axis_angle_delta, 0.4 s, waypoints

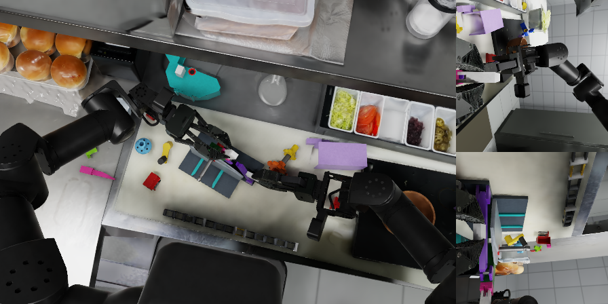R 343 -45 101, 4 94 -35, 12 34 93, 22. L 367 42 206, -31 -94 -16, -95 31 0, 15. Camera 153 -9 1110, 23 6 -97, 23 -97 0

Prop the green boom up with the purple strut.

right position: 0.1 0.6 0.0; rotation: -0.97 0.23 0.01 6.5; gripper: 0.9
left position: 0.0 0.0 0.0; gripper: 0.0
